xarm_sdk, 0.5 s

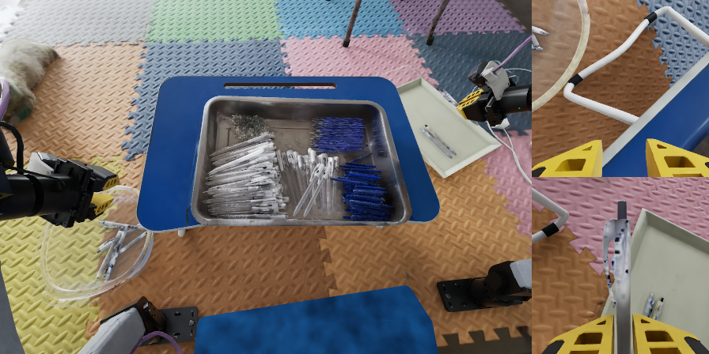R 424 -390 -2, 54 33 -77, 71 -68 20, 7. L 235 418 33, 43 -30 -85, 73 -43 52, 23. Camera 20 170 474, 45 -8 -89, -9 -99 5
right.set_servo_cartesian([424.3, -390.2, -1.8, 165.3, -36.8, 55.3])
right.set_gripper_position(64)
left.set_servo_cartesian([234.9, 417.5, 33.5, 148.3, 2.0, 58.1])
left.set_gripper_position(210)

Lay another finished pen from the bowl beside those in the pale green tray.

right.set_servo_cartesian([442.5, -453.9, -61.8, 178.0, -24.4, 37.1])
right.set_gripper_position(0)
left.set_servo_cartesian([224.8, 465.7, -37.8, 154.5, 5.5, 67.4])
left.set_gripper_position(207)
